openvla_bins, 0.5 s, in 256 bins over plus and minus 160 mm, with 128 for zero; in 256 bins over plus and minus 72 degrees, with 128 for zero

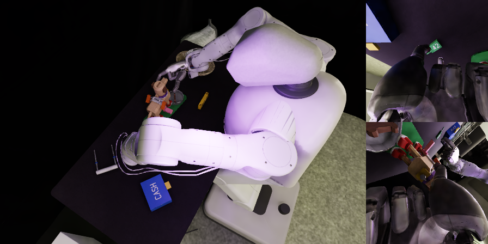R -81 -179 1174, -36 92 16, 88 39 -28, 84, tips -61 -47 201, -61 -149 200, -25 -77 96, -5 -81 91, 14 -87 80. L -116 138 1074, -5 49 87, 36 -80 47, 43, tips -46 70 198, -44 121 198, -22 72 103, -2 75 100, 16 82 87. Camera 1045, 0 -51 -86

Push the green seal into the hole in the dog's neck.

120 147 131 128 128 128 217 128 128 128 128 128 128 128 128 128 128 128 128 128 128 128 128 128 128 128 128 128 123 128 128 128 128 128 128 128 128 128 128 128 128 128 128 128
